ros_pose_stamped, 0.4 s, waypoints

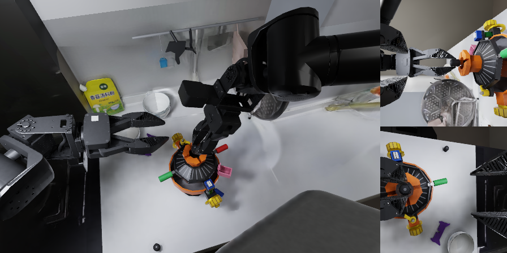R 411 -10 245, 0 42 -91, 100 -1 0, 19. L 418 73 355, 0 -97 -26, 100 0 0, 40. Camera 143 81 766, 54 -15 -83, -26 -97 0
right_pose: {position: {x: 0.4110, y: -0.0099, z: 0.2453}, orientation: {x: -0.694, y: -0.687, z: -0.152, w: 0.154}}
right_gripper: {position: 0.0192}
left_pose: {position: {x: 0.4185, y: 0.0727, z: 0.3547}, orientation: {x: 0.561, y: 0.560, z: -0.433, w: 0.429}}
left_gripper: {position: 0.0398}

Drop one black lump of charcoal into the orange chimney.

right_pose: {position: {x: 0.4108, y: -0.0087, z: 0.2388}, orientation: {x: -0.693, y: -0.688, z: -0.153, w: 0.153}}
right_gripper: {position: 0.0000}
left_pose: {position: {x: 0.4184, y: 0.0726, z: 0.3548}, orientation: {x: 0.561, y: 0.560, z: -0.433, w: 0.430}}
left_gripper: {position: 0.0399}
